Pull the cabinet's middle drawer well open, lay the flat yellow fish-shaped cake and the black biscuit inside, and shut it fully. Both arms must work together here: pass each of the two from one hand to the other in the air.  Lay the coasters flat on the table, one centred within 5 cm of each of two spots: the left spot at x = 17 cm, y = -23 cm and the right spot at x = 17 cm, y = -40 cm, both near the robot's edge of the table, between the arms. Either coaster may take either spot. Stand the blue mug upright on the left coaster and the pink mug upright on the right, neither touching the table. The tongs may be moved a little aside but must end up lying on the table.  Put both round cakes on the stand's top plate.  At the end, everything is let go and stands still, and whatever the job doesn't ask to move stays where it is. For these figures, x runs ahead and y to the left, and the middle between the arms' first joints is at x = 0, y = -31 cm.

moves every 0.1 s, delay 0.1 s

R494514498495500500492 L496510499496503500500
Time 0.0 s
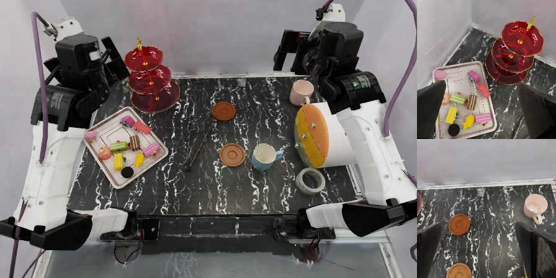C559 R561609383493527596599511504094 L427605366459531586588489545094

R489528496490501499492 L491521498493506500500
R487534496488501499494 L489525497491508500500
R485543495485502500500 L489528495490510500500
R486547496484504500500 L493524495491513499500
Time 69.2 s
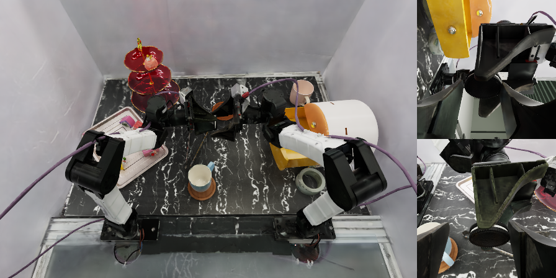C559 R501653354400501498498501600075 L507655359599500514500400502046

R498506508499501500460
R498506508499501500460
R498505507500501500460
R498504500500498500460 L499499502
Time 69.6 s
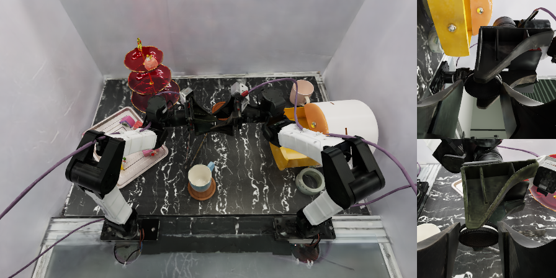C559 R501654357400501501501501600046 L507655359599500513500400502046

R499503499500499500460 L500498501
R499502499500499500460 L500497501
R499502499 L500497500
R499502499 L500497500
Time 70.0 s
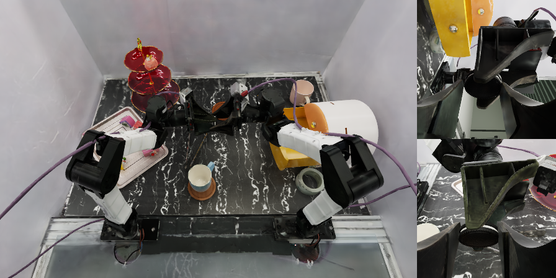C559 R500654357400501501501501600046 L507656359599500513500400502046

R499502499 L500497500
R500502499 L500497500
R500502499 L500497500
R500501499 L500497500
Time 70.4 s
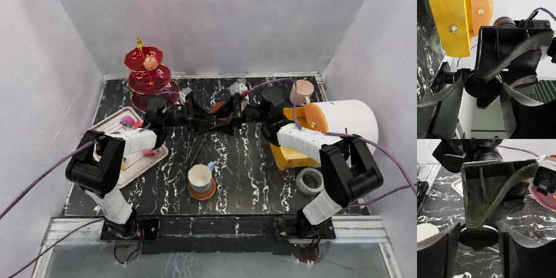C559 R500654357400501500500501600046 L507656359599500513500400502046

R500502499 L500497500
R500502499 L500498500
L500498500
L500498500
L500498500
R500501499 L500498500
R500501499 L500498500
L500498500500499500526
L500498500500499500526
L500498500500500500525
R501498501 L499501498
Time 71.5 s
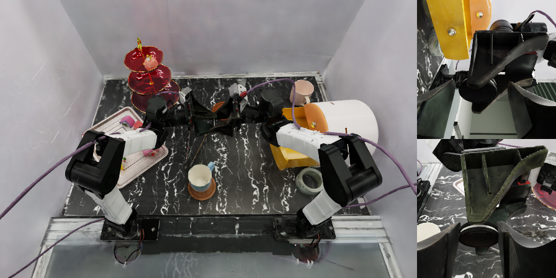C559 R500655356400502499499502600046 L507655360599500516499400502069

R503495502 L498503497
R503495502 L498503497
R503496502 L498503498
R503496502 L498503498
R502496501 L499503498
R506495500 L487503498
R511494500 L476503499
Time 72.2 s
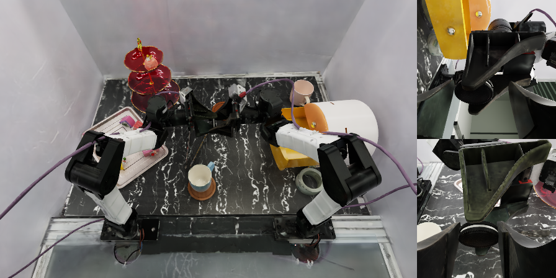C559 R499656356400502498499503600046 L507655359599500515499400502071

R523495498502501496490 L462505501501498503496
R534496497502501491490 L454508502502496507500
R530499496501501491490 L465510499501497507500
R531500494501500487490 L467514499501497510500
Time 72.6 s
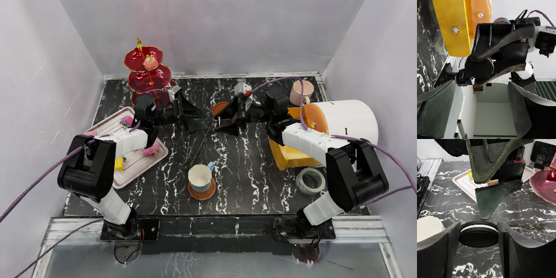C559 R506654356400506501501502600046 L497653361598502518502400499068

R531502493501499485490 L465521501500496513500
R534504493501499483490 L461524503499495515500
R539505489500499482490 L456521506501493516500
R540508485499498480490 L456519505502494517500
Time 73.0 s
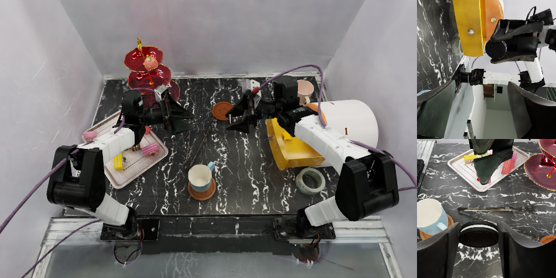C559 R515653357402519503503498600046 L485656362596512525513401497067

R540509484499498480490 L458520502501495517500
R541510484499499479490 L456522501501494517500
R542514484497499479490 L455523501500493518500
R541515486496499479490 L456523501501493518500
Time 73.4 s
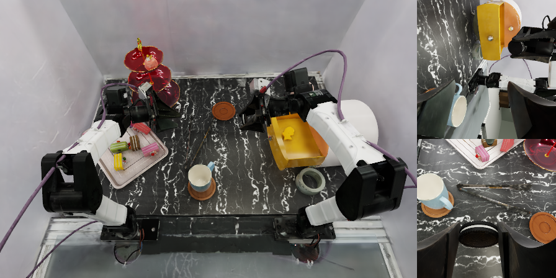C559 R526651355407536505503493600046 L472659365591525533528404494067

R542514488496499479490 L455521503501493518500
R542512487497499480490 L454521503502493518500
R541510487497500480490 L455521503501493518500
R541509487497500480490 L454523504500492518500
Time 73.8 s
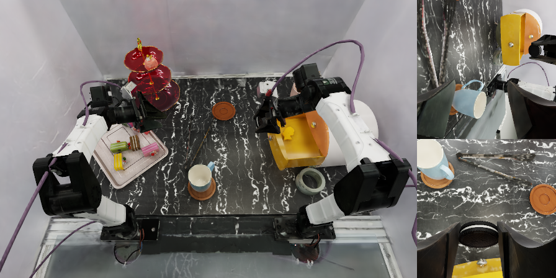C559 R538653353416553506502492600046 L458662367583537542544410492067

R541507489497500480490 L454523505500492518500
R540506490498500481490 L454523506500492517500
R541507491497500481490 L453523507500492517500
R541507491497500480490 L452524508500492517500
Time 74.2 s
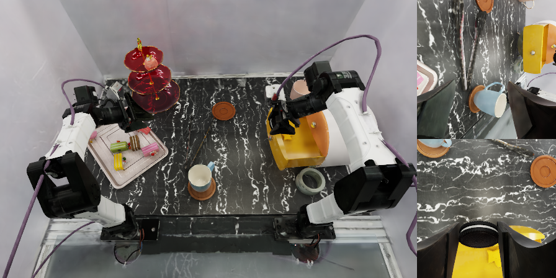C559 R550654351427568509502489599046 L445665369572547551558419493067

R539506491497500481490 L453523508500492517500
R537506492498500481490 L452522508500492517500
R535506492498500481490 L451522508500492517500
R533505493498500481490 L451521509500492516500
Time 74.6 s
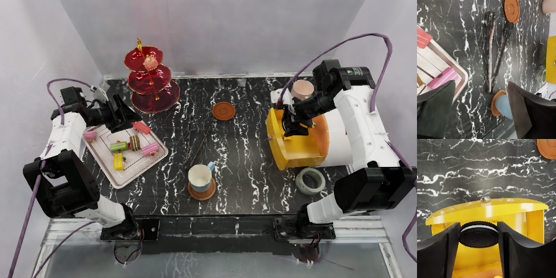C559 R561655349441580510501488599046 L431668371559556559571430495067

R533504493499501481490 L450521509501492516500
R534504493499501481490 L449521510501491517500
R534503493500502482490 L450519511502492517500
R530509493500501483490 L448518513503491518500
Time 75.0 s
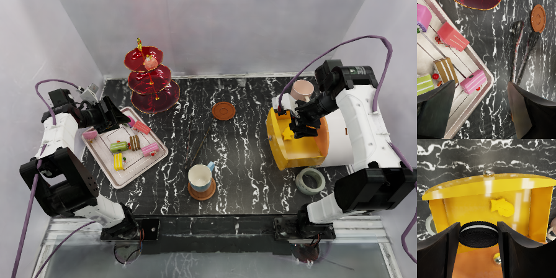C559 R570657348456589510499488599046 L418672372545562564581441500067

R526516493501501483490 L446517514503491518500
R522523493500501484490 L446517514504491518500
R516519498500501489490 L445517514504491518500
R510510503501501493490 L444517514504491519500
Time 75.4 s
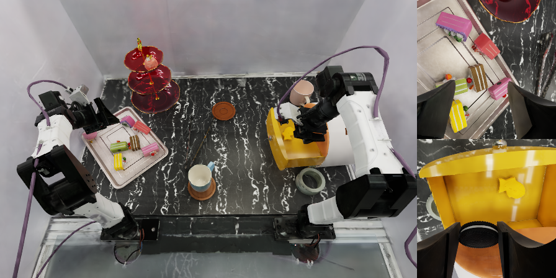C559 R577661345471595510498490599046 L405675375530565570589454505067

R504504505502500497490 L446517513504491518500
R501503502 L446519513504490519500
R500503500 L445520512504489520500
R500502499 L453520510503490517500
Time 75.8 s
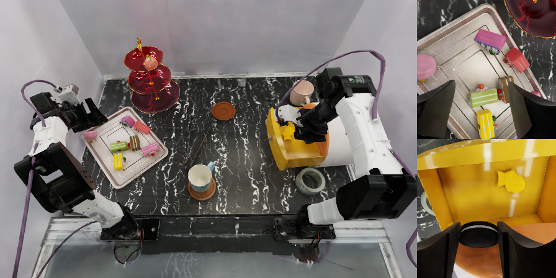C559 R579662346474596511498488599046 L391677378513565575595470510067

R499502499 L455523508502489517500
L457523507502489516500
L461523506502490515500
L467525505502491512500
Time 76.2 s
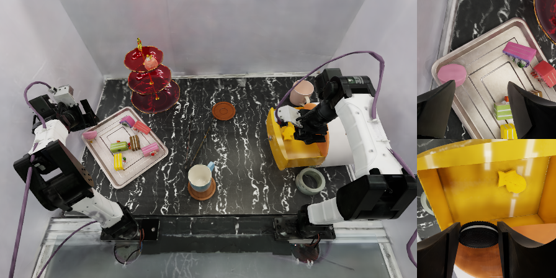C559 R579663346475596511498488599046 L380680380497562578597484517067

L473525503502492510500
L478525502501494508500
L481523502501494507500
L483521502500495506500
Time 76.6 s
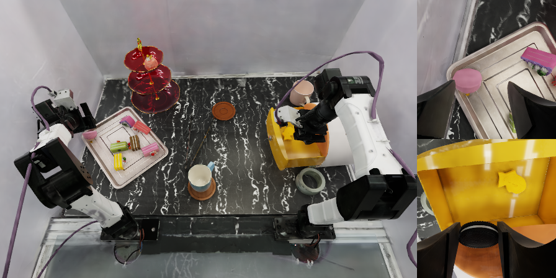C559 R579663346475596511498488599046 L374684382487559579597493521067

L485521501500495505500
L486521500500496504500
L487522500500496503500
L488521499499496503500
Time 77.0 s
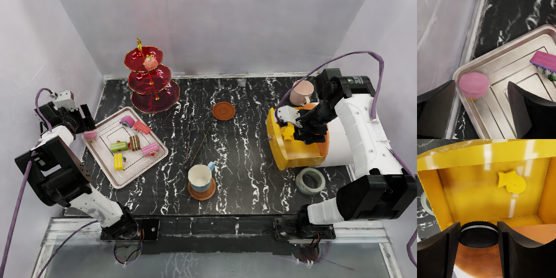C559 R579663346475596511498488599046 L372686382483558580597496523067

L490518499499496502500
L491515498499496501500
L493514497499497501500
L494515497498497500500
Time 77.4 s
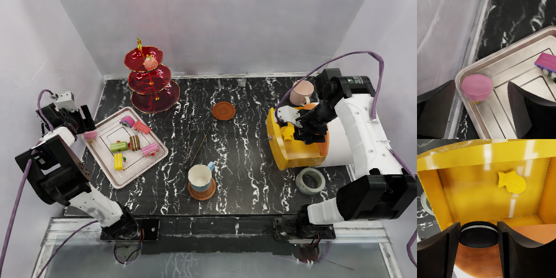C559 R579663346475596511498488599046 L371687383481556580597498524067

L494516496498497500500
L495514497498497500500
L496509497
L498502499
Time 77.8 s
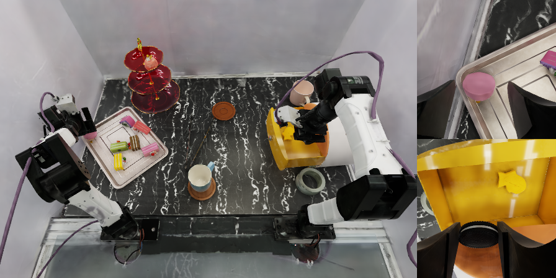C559 R579663346475596511498488599046 L370691382480558579597499526067

L499498501
L500498501
hold
hold
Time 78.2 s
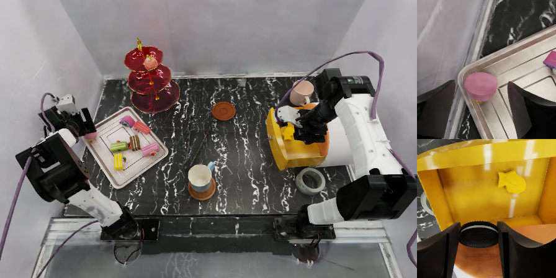C559 R579663346475596511498488599046 L369691382478558579596499527067

hold
R501514499495499496490 L499513501
R501527499490498493490 L496526501
R501541500488498492490 L497534501
R503548503489499492490 L498535500
R505544504492500493490 L499523502
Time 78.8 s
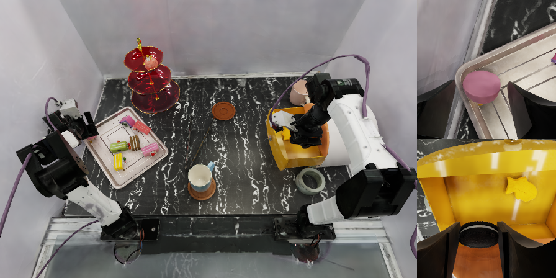C559 R578670345479598503494496600046 L369699381479559578596499527067

R505537506496500495490 L498512505503501501500
R504532508499500497490 L497509505503501501500
R503529507 L499507504
R502526506 L500505502
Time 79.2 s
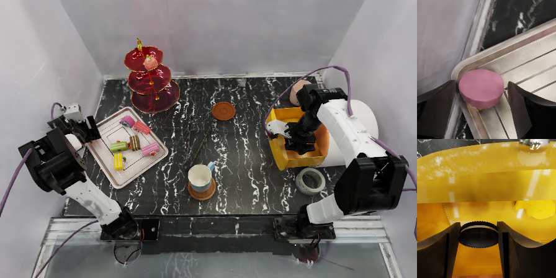C559 R579682344482598498494501600046 L368705382478559578596499528067

R502517506 L501502501
R502510506 L501501501
R502506505499501498514 L502501501501502500460
R502505503499501498514 L502502501500502500460
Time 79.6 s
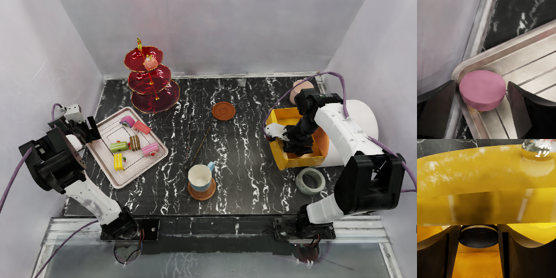C559 R579685346482598500494499600046 L368705382478558578596499528062

R502505501498501498514 L503502500500502499460
R502505501 L503502500500501499460
R502505500 L502501500500501499460
R501503500 L503501500500501499460
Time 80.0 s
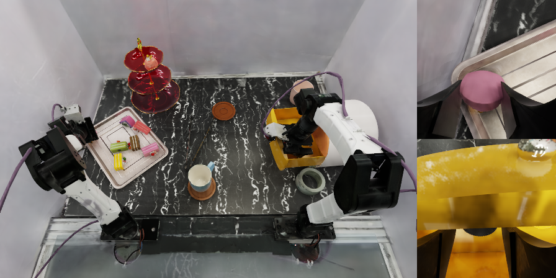C559 R579686346484599499495500600059 L368705382478558579596499527045

L502501500
hold
hold
R500486500
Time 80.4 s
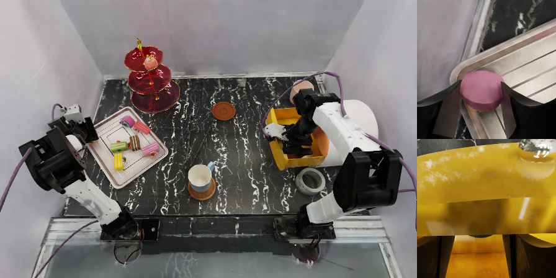C559 R579686346484599498495501600059 L368705382479558579596499527045

R500472499
R500460500504500503500 L500489500
R500454499507501506500 L500477500
R500461494508502508500 L500462499
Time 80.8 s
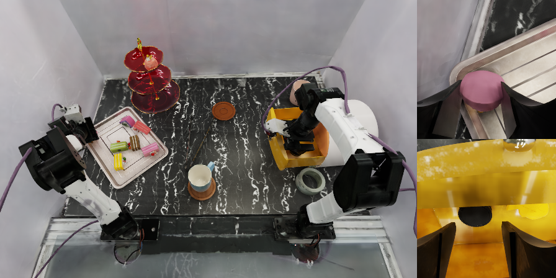C559 R579680348484599501495498600059 L368706382479558579596498527045

R498463492509502509500 L500447500
R498468494509501509500 L498441502
R492461498507500506536 L505430509503502503490
R487453500504499502536 L516428513503503502490
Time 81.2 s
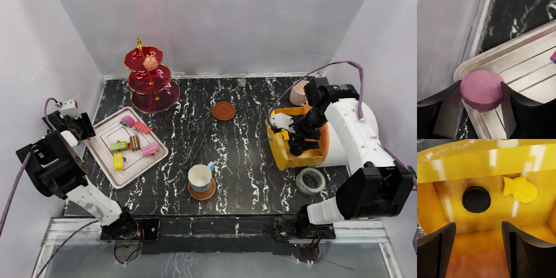C559 R579672347479597508498491600064 L369696382480559578596498526045

R475461503501499496525 L526435516502505501490
R464479502496499491500 L533441519503506501490
R460499500492501486500 L536450519502506501490
R475503499493504487500 L526464512501503500490
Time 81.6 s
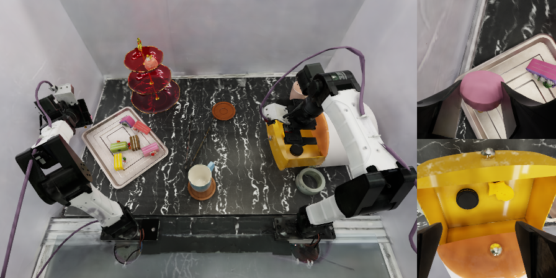C559 R570661349482598511493488599094 L374681387484557581598499520045

R479499504497506487500 L524463512502501500490
R477496506500507486500 L524458514503500501490
R469495508501506484500 L528450518504501502490
R474498505500504487500 L522452516505500503490
